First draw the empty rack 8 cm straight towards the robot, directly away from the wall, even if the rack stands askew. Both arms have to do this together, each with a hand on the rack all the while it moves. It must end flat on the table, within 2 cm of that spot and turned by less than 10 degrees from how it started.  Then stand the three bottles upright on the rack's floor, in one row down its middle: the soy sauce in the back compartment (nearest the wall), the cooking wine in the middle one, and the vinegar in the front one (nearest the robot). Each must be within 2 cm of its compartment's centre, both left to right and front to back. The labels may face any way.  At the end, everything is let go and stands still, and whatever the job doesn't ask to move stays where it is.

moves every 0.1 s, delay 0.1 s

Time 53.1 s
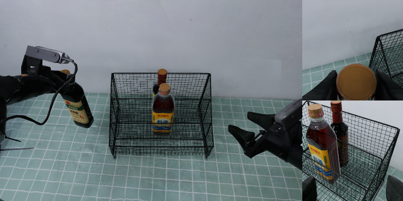C552 R556622325447541574582500558065 L445609360526559577595500468032

L495444499504497500490
L495466499504497500490
L495482500504497500490
L495487501504497500490
L495485502505497500490
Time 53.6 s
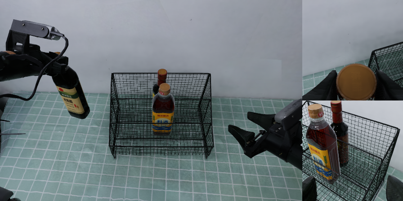C552 R556622325447541574582500558065 L445597360526560576595499468032

L495482501506497500490
L496483501506498500490
L497487501505498500490
L499491501504499500490
L501493500
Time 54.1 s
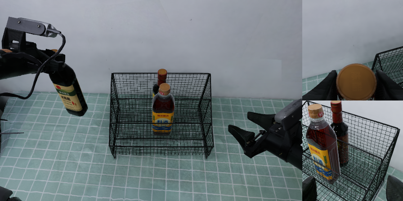C552 R556622325447541574582500558065 L443594361524558578596500470032

L502494499
L502496498
L501497499
hold
hold
